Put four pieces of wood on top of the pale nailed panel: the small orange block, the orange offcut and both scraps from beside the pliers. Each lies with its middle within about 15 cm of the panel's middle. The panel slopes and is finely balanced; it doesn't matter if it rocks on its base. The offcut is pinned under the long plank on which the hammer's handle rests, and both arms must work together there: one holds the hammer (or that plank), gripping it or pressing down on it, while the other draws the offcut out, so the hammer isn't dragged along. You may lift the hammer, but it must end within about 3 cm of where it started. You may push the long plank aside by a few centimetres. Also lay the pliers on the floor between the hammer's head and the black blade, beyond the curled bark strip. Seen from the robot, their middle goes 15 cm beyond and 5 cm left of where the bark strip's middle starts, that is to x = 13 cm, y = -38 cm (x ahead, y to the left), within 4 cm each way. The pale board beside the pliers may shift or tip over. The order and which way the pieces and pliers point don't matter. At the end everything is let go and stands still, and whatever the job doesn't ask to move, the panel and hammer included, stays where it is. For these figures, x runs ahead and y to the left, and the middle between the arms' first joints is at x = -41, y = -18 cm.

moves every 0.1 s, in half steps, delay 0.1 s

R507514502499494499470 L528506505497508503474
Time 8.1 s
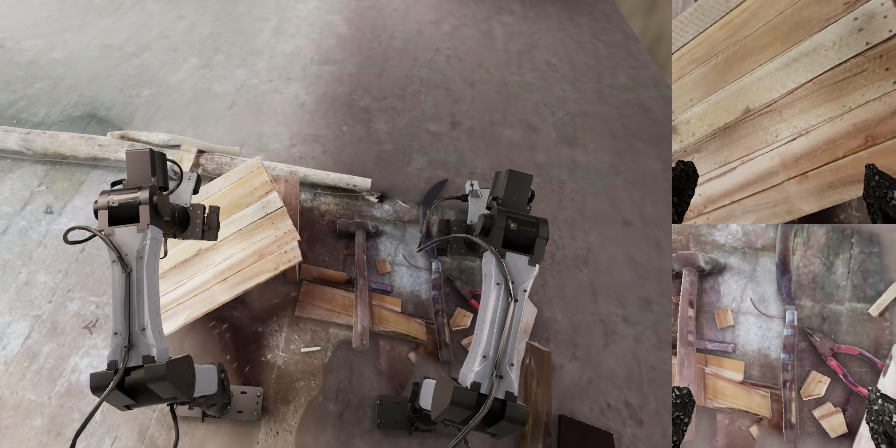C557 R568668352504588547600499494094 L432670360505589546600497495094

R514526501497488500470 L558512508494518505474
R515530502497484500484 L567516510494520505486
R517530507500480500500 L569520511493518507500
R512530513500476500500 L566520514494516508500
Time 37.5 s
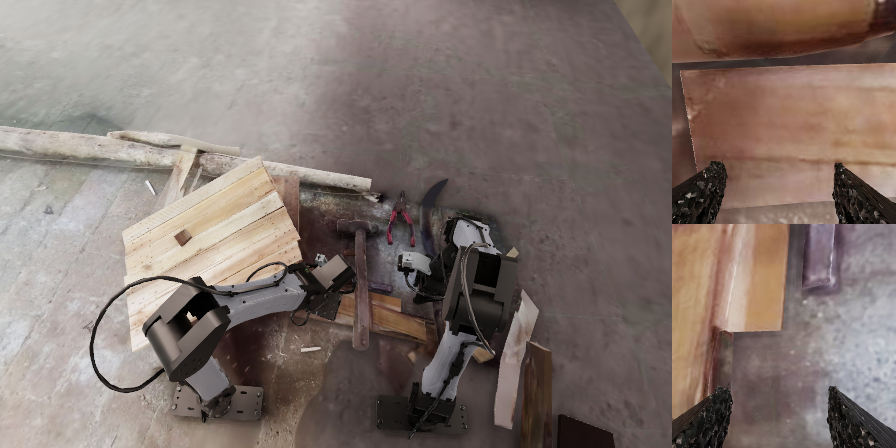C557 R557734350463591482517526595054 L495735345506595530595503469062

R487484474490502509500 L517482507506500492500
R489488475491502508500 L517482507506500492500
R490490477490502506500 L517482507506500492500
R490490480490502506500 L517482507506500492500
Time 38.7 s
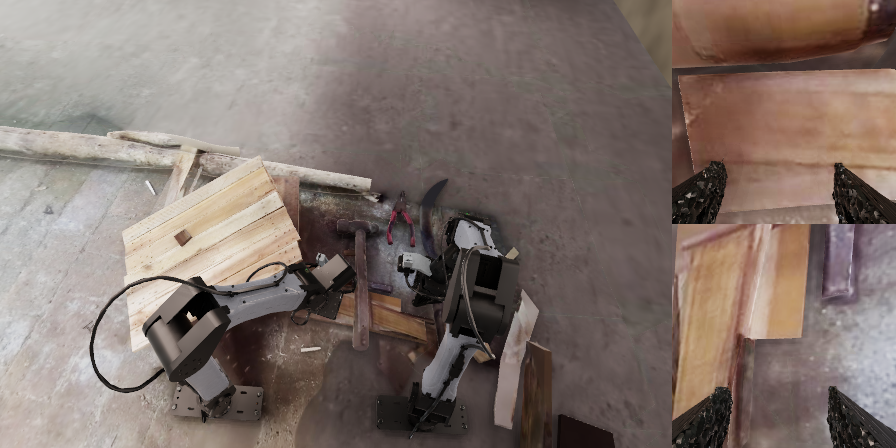C557 R556732347459589480517529594054 L496735345507595531595502469062

R499498496 L510484505503500495500
L510484505503500495500
L510484505503500495500
L510484505503500495500
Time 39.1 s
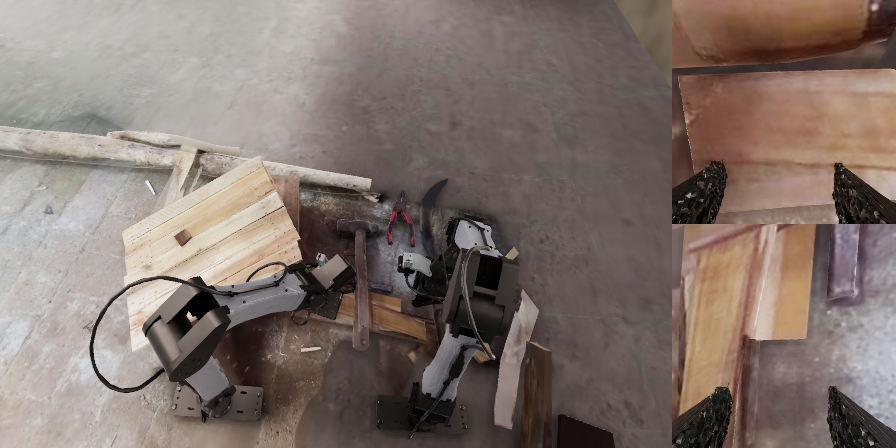C557 R556732347459589479517530594054 L496735345507595531595502469062

L510484505503500495500
R496516498500502500460 L513496512503500495460
R490530498500502500460 L517508519503500495460
R487544498500502500465 L516518518503500495460
R491552508504502499484 L512530513500500497477
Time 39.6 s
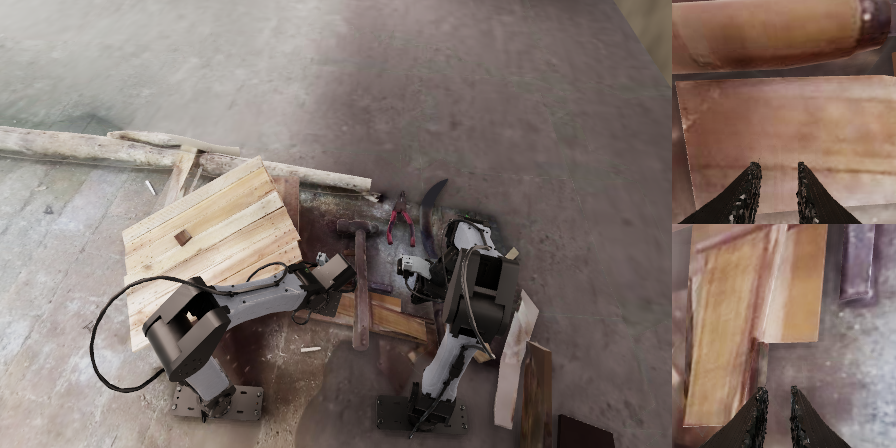C557 R555733345457587477517533593009 L497735346509594532595501469017

R493552514506502498500 L507532507500500500491
R493550514504502496500 L500534503
R493544507 L494534500
R492538499 L493536498
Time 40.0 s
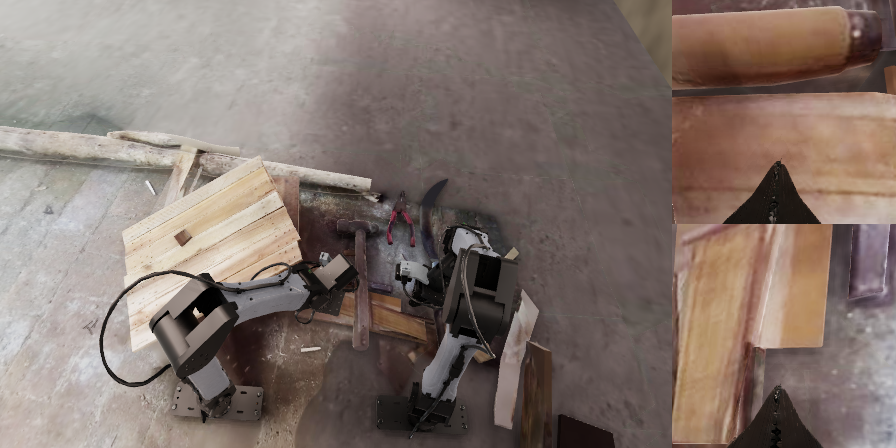C557 R554737344457588478517531593000 L499737348511594533595500469000

R490532485 L493530498
R487526477 L492524497
R484518464506502498500 L492520497
R482510452506502498500 L490518495
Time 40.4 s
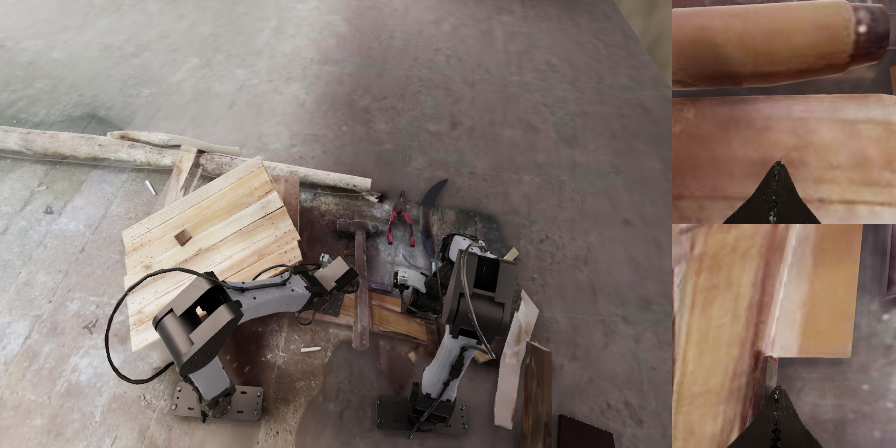C557 R553741340457588479517531593000 L499739348511594533595499469000

R477508432 L490518495
R473508415487500501500 L489518496
R473510406483500502500 L489518496
R473508401483500502500 L490518495
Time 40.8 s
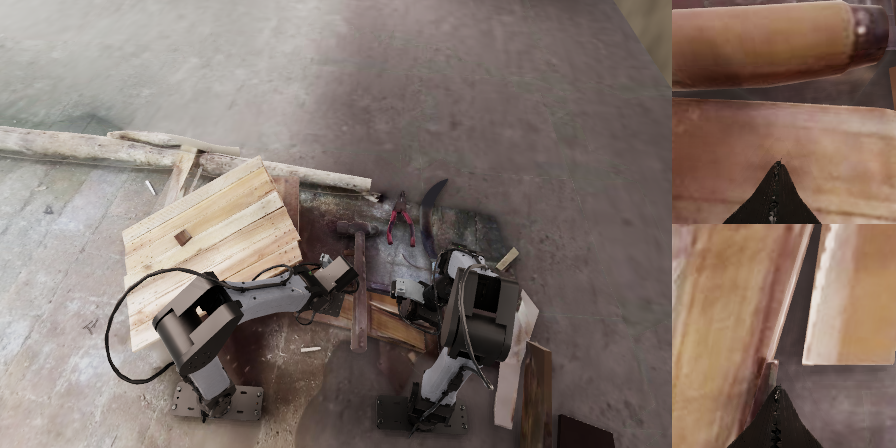C557 R551741334459590486518523596000 L499739348511594533595499469000

R478506421482500500500 L490518495
R484504442482500500500 L489518496
R488506457480500502500 L489518496
R490508458480500502500 L490518495
